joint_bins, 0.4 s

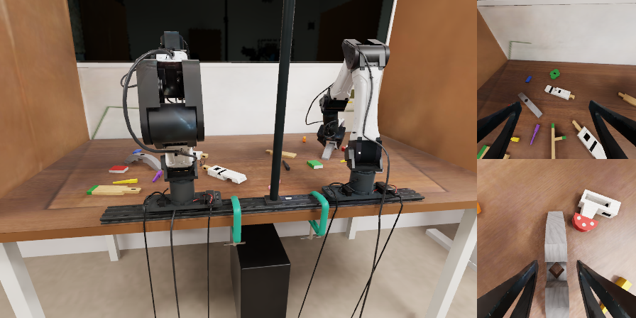R joints -9 108 60 -13 16 27, 409 -362 38, 40 -34 -85, -64 -77 0, 56. L joints 5 33 40 -31 0 0, 255 271 278, 91 9 -41, 10 -100 0, 99. Camera -597 174 378, 93 -11 -36, -12 -99 0

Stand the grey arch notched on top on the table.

127 130 128 129 127 129 142 128 128 128 128 128 128 254
